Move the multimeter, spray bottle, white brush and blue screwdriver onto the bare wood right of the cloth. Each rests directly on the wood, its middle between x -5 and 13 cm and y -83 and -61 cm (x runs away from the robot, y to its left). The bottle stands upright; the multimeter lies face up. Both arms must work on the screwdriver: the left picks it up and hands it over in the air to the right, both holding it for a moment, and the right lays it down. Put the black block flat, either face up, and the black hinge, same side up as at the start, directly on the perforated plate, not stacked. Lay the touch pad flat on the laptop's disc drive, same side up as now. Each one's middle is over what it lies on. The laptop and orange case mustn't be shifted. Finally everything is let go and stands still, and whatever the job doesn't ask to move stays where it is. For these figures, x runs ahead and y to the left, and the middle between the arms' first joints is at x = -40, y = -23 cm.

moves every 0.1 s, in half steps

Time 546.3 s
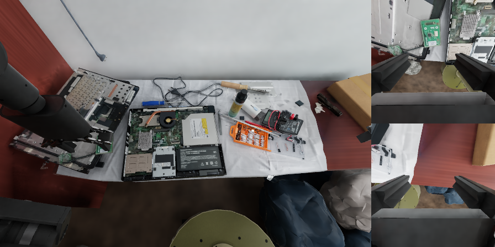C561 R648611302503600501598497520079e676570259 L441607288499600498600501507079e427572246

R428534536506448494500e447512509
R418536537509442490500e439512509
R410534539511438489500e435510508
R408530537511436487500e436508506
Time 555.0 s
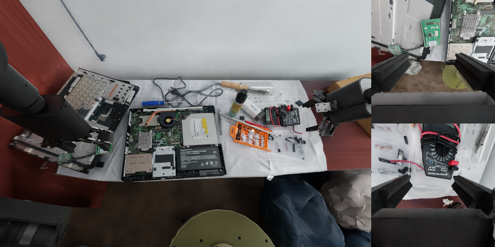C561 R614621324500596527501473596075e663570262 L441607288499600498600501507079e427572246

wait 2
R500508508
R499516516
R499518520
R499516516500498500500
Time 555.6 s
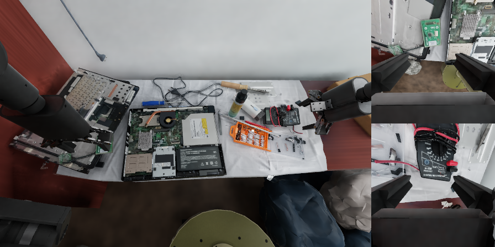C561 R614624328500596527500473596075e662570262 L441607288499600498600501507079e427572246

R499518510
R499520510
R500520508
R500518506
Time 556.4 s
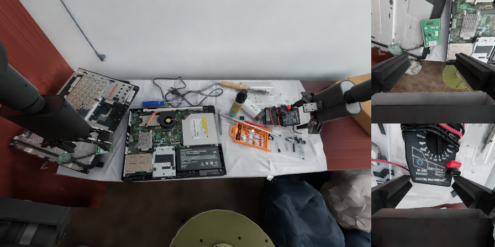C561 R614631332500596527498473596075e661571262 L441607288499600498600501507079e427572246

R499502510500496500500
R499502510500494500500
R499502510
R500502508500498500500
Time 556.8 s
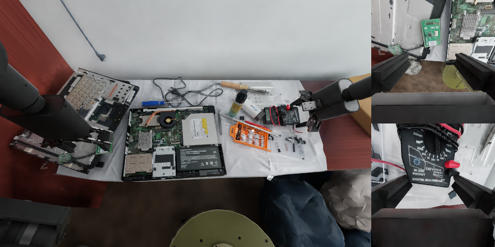C561 R614631334499596527495473596075e661570262 L441607288499600498600501507079e427572246

R500504504
R500506504
R500506502
R500504502
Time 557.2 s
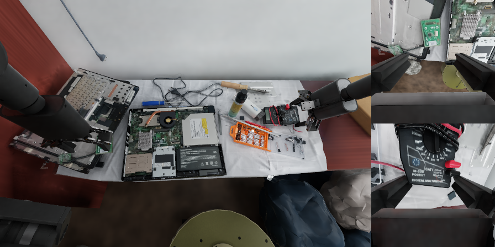C561 R614632335499596527495473596075e661570262 L441607288499600498600501507079e427572246

R500504502
R500504502
R500504502
R500504502
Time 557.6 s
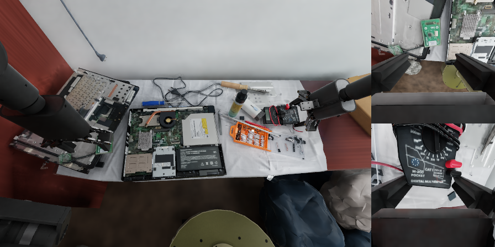C561 R614633335499596527495473596075e661570262 L441607288499600498600501507079e427572246

R500506502
R500506500
R500504500
hold
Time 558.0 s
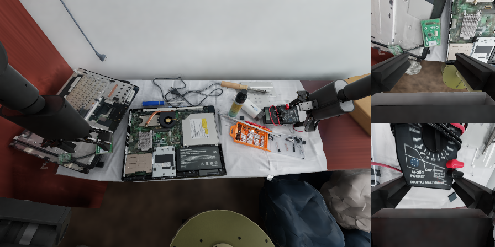C561 R614634335499596527495473596075e660571262 L441607288499600498600501507079e427572246

R500502502
R500504502
R500504500
R500504500
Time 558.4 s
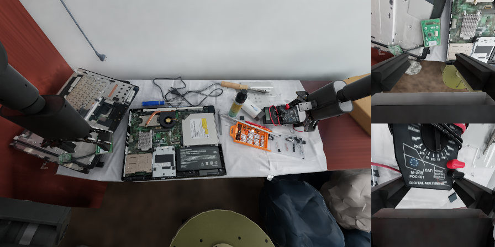C561 R614634335499596527495473596075e660571262 L441607288499600498600501507079e427572246

hold
hold
R500500500500500500479
R500500500500500500479
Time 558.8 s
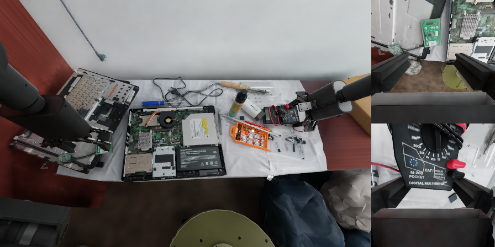C561 R614635336499596527495473596074e660571262 L441607288499600498600501507079e427572246

R500500500500500500481
R500500500500500500482
R500500500500500500482
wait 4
R502478500
R502456500
R519440487500510500490
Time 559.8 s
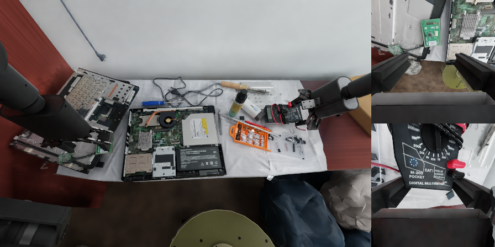C561 R614631335499596527494473596074e660569263 L441607288499600498600501507079e427572246

R540432472500520500490
R527462482500512500490
R506492496
hold
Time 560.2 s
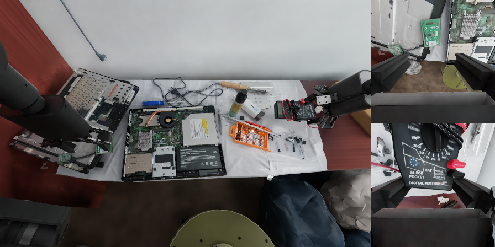C561 R619622332501596527503473596074e663568264 L441607288499600498600501507079e427572246

hold
hold
R502500498e504502498
R508502494500508502490e504502498
R517502491498518502490e506502496
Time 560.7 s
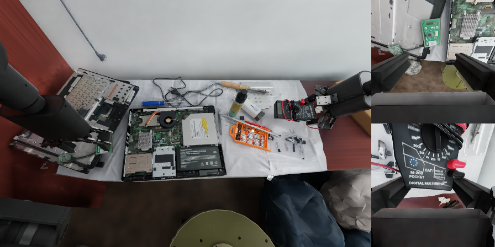C561 R619622331501596527507473596074e664568264 L441607288499600498600501507079e427572246

R525504485496524502490e506502496
R531506482496530502490e508504494
R537508478496536500490e510504495
R540506472496542500490e510506495
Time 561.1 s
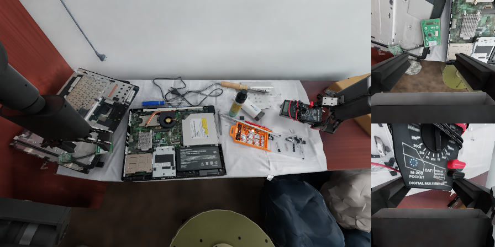C561 R625623327506597523528476593074e665569263 L441607288499600498600501507079e427572246

R544506468496546502490e512506493
R548506469496548500490e515506491
R550506467496550500490e512506493
R550504465498552500490e515506491
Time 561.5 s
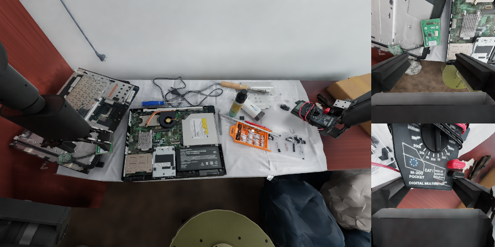C561 R636625319513598516565479573074e668570261 L441607288499600498600501507079e427572246

R548502463498552498490e515506491
R548502463498550496490e512504493
R546502465500550496490e514504493
R542500464500548496490e512504493
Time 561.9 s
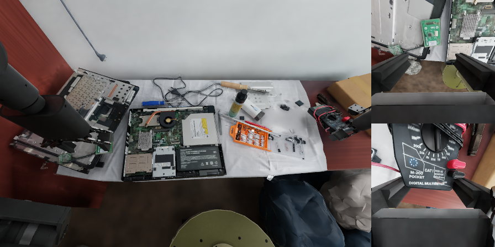C561 R646625312521597508588478542074e671572259 L441607288499600498600501507079e427572246

R538498466500542494490e510504493
R534498470502538494490e510504493
R529498476502534496490e510504493
R523498479502526496490e508502494
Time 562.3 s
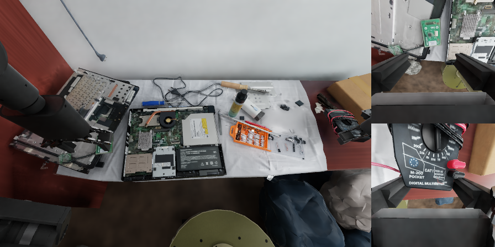C561 R653624306526597503595474515074e673572258 L441607288499600498600501507079e427572246

R517500485502518498490e506502496
R510500493500510498490e504502498
R504500496e500500500
hold
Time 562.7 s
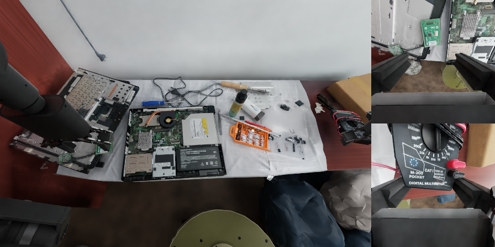C561 R655624304527596502596473508074e674573257 L441607288499600498600501507079e427572246

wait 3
R500512500
R500524500
R500526500
R500518500
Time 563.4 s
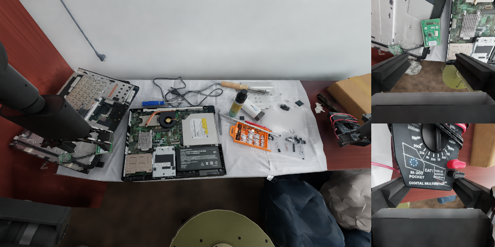C561 R655628304527596502596473508074e674574256 L441607288499600498600501507079e427572246

R500520500
R500526500
R500516498
R500508500
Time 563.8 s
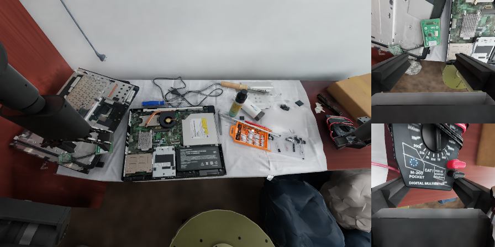C561 R655632304528596501596472508074e674576254 L441607288499600498600501507079e427572246

R500508500
R500508500
R502508500
R500504500500500502514
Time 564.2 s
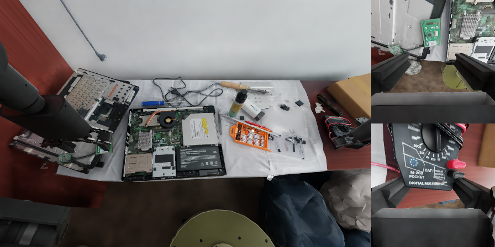C561 R655634304527596501596473508074e674576253 L441607288499600498600501507079e427572246

hold
hold
hold
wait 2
R496484500
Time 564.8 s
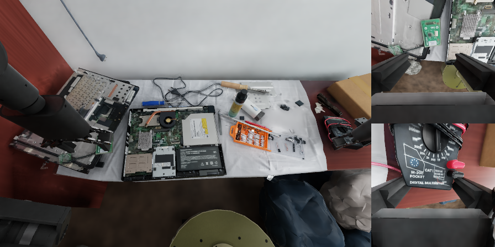C561 R655633304527596501596473508075e674576254 L441607288499600498600501507079e427572246

R492468500
R484450501
R478438503
R461436510504490506490
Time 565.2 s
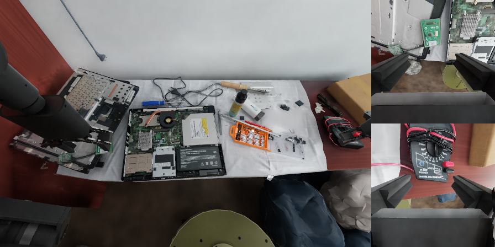C561 R651622304526597502596474509074e672572259 L441607288499600498600501507079e427572246

R447438517505482510490
R443438521503480512481
R441438521503480512490e490458533
R465464512504488506495e499472520
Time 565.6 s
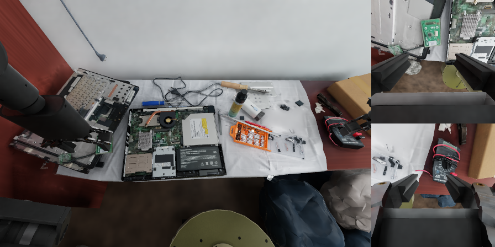C561 R640611308517598508596481521054e669566264 L441607288499600498600501507079e427572246

R494492504
hold
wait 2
R494498506500500502500e496498502
R475496519500498506500e483494509
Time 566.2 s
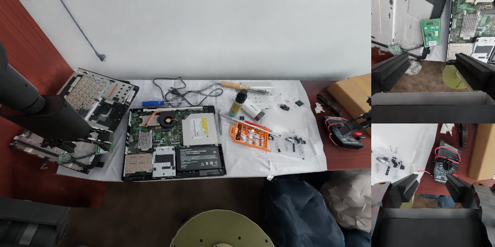C561 R638609309516598508596483523054e667564266 L441607288499600498600501507079e427572246

R450494537501496510500e469488516
R429490552503496512500e455480521
R408484561503492514500e440472527
R392480568503490516500e430464528
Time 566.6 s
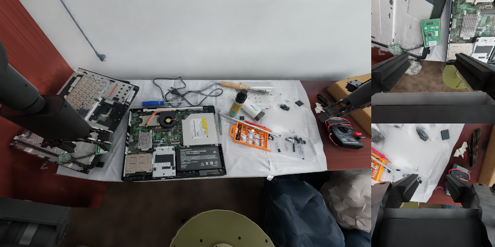C561 R624608319507599510596490526054e659561269 L441607288499600498600501507079e427572246

R380476569503488518500e422458526
R370474565505486516500e417452523
R365472556505484514500e413446517
R365474546505482510500e411440511
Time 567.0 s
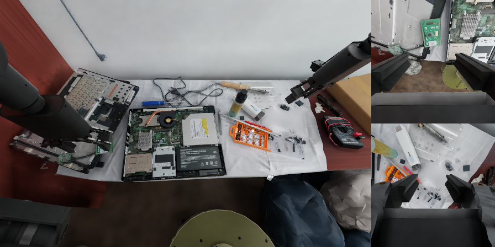C561 R593602334493599513593502538054e639549274 L441607288499600498600501507079e427572246

R368478532506482508500e414438505
R373478521506480506500e416438497
R385482509506482502500e422440491
R400486500506482500500e431446488
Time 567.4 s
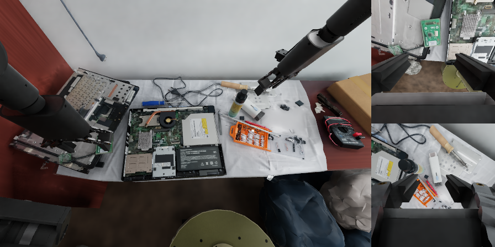C561 R567598338487598516586503551054e622537274 L441607288499600498600501507079e427572246

R416490495504482500500e441454485
R432494492504486498500e451460485
R450496491504490498500e467472488
R472498492e482486493
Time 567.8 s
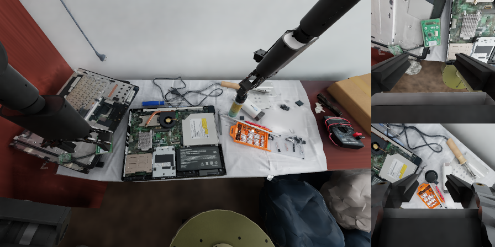C561 R554597336486598517581501559054e613529271 L441607288499600498600501507079e427572246

R492500498e494496498
hold
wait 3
R500510502
R500522504
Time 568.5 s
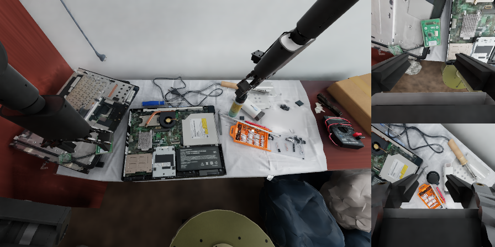C561 R553598336486598517581501559054e612529271 L441607288499600498600501507079e427572246

R500528504
R500524502
R500524502
R500526502
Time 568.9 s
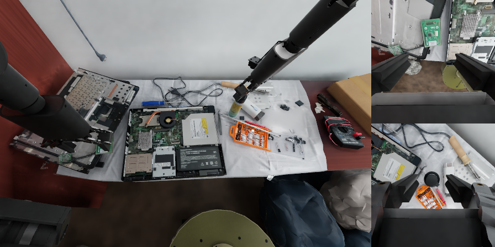C561 R554604337486598517581501559054e612531270 L441607288499600498600501507079e427572246

R500528502
R498528502
R498528502
R500528502
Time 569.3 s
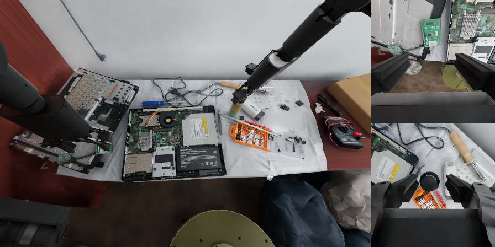C561 R554610338487598517581501559054e612533270 L441607288499600498600501507079e427572246

R500522502
R498510500500500500461
R498502500500500500461
R500502500500500500472
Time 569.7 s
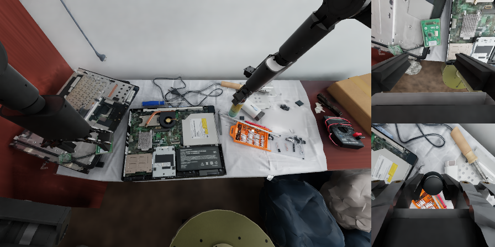C561 R554613338487598517581501559033e612533270 L441607288499600498600501507079e427572246

R500500500500500500482
R500500500500500500482
R500500500500500500482
R500478500
R500458500
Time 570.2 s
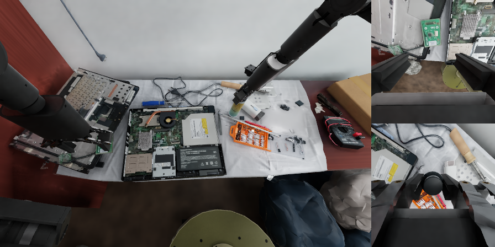C561 R554610339487598517581500559033e612532270 L441607288499600498600501507079e427572246

R510438499
R520426495
R514456497e521486511
R504492500e512490507
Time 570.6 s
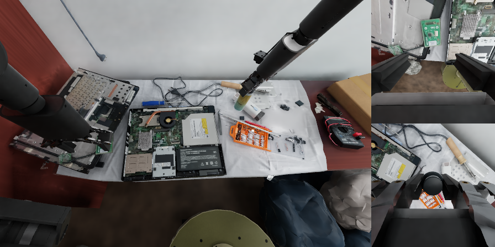C561 R555599337486598517581501559033e615530272 L441607288499600498600501507079e427572246

hold
hold
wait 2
R504500498498500502490e504504502
R516500497494500506490e520514507
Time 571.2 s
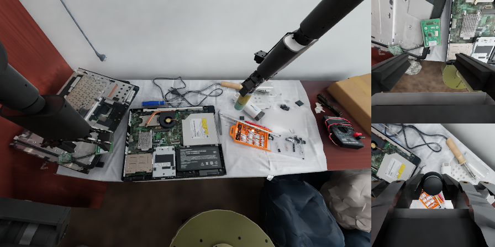C561 R556599337486597517581501559033e615530272 L441607288499600498600501507079e427572246

R536502498489500511490e537528514
R558502499485502517490e557542517
R584502501483502521490e573550516
R612498504485502523490e589560513
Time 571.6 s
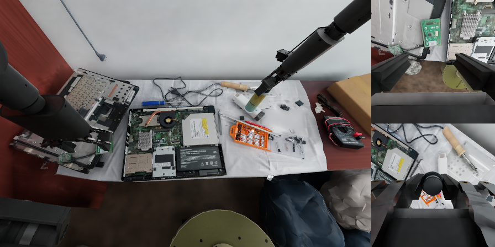C561 R571598337472596506579520558033e630540275 L441607288499600498600501507079e427572246

R644496506487506523490e604566506
R676496502493508522490e614570497
R703496492499506516490e625570483
R722496475504506508490e630562471
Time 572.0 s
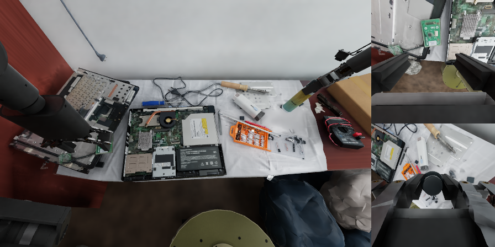C561 R610597336459591504577532555033e655554273 L441607288499600498600501507079e427572246

R733490457508508500490e631554459
R732488437512506493490e627544449
R721484423513502485490e622532443
R699480411511500477490e612516442
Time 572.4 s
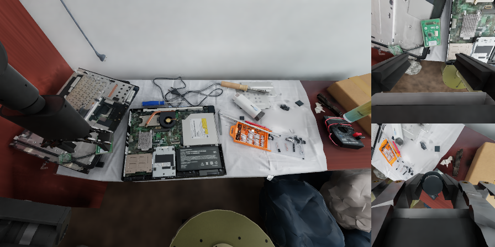C561 R659593322466593514580521556033e681563263 L441607288499600498600501507079e427572246

R672476408509500475490e597508444
R641476412505498474490e581500451
R611478424504498474490e565494458
R577482442503498480490e546494469
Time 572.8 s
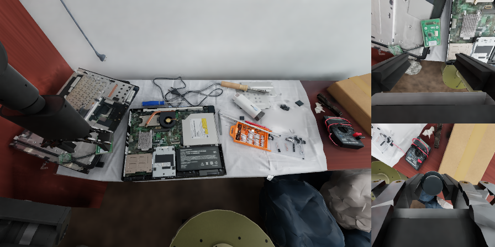C561 R687588305484597518581503559033e697563253 L441607288499600498600501507079e427572246

R542488466501498488490e525494481
R515496489e508496494
hold
hold
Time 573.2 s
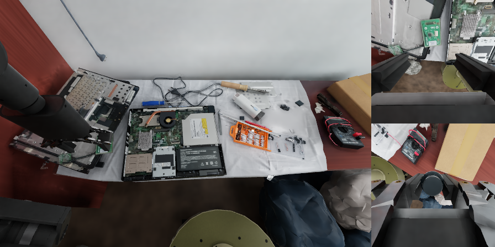C561 R690587302487598518581500559033e700562251 L441607288499600498600501507079e427572246

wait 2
R500512500
R500524500
R500528498
R500520498e522504473
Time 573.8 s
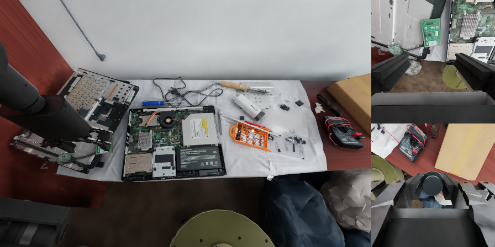C561 R690591301487598517581500559033e700565249 L441607288499600498600501507079e427572246

R500520500e528500470
R502526500
R500528498
R500528498
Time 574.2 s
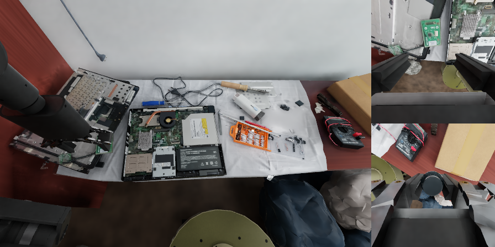C561 R691596301488598517581500559033e703566244 L441607288499600498600501507079e427572246

R500528500e516508473
R500524500e520502473
R502524498
R500526498
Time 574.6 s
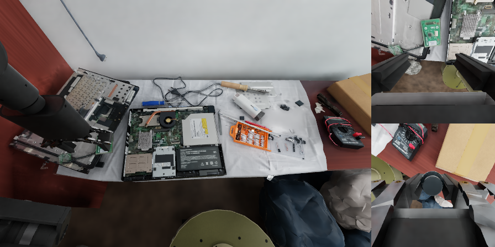C561 R690602301488598517581500559033e705568240 L441607288499600498600501507079e427572246

R500528500
R500528500
R500522500e509504480
R500522500e511502481
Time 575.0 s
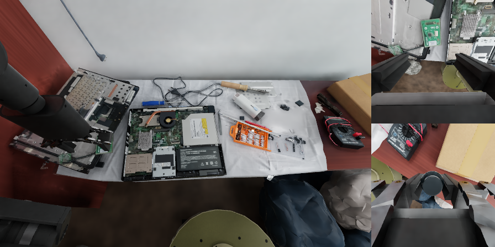C561 R690607302487598518581500559033e705571236 L441607288499600498600501507079e427572246

R500526498
R500518498
R500510498
R500508500
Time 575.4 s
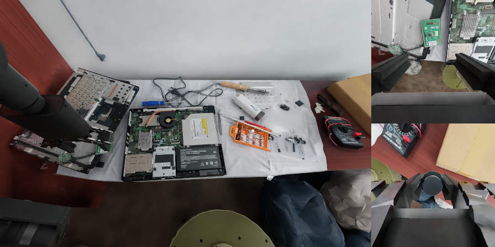C561 R691610301488598517581500559033e706572234 L441607288499600498600501507079e427572246

R500510500
R500506500500500502522
R500500500500500502522
R500500500500500500519
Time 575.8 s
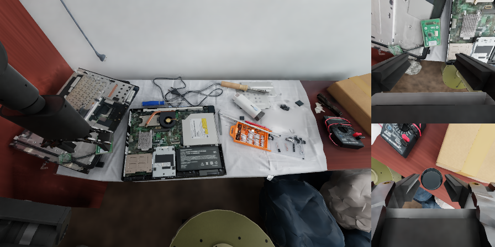C561 R691611301487598517581500559051e705572234 L441607288499600498600501507079e427572246

R500500500500500500505
hold
hold
hold
R500486498
